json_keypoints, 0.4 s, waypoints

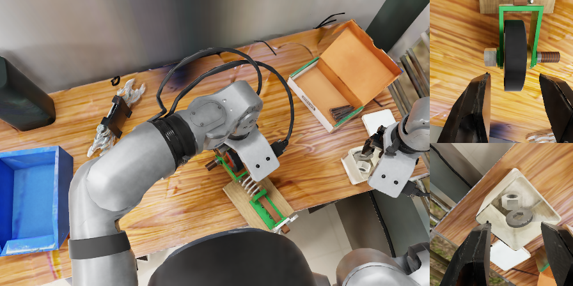R 176 -319 80, -1 0 -100, 69 73 -1, 43. L 269 -65 93, 1 1 -100, -34 94 0, 42. Camera 87 15 698, 30 -8 -95, -27 -96 0
{"right": {"points": [177.1, -318.6, 199.9, 154.3, -341.9, 80.3, 197.2, -296.2, 79.6]}, "left": {"points": [267.2, -66.1, 213.5, 257.9, -36.2, 93.5, 279.2, -94.4, 93.4]}}

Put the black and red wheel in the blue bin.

{"right": {"points": [177.3, -318.9, 231.4, 155.7, -341.2, 111.4, 198.4, -296.1, 111.4]}, "left": {"points": [266.3, -65.3, 194.4, 256.8, -35.5, 74.5, 278.0, -93.5, 74.3]}}
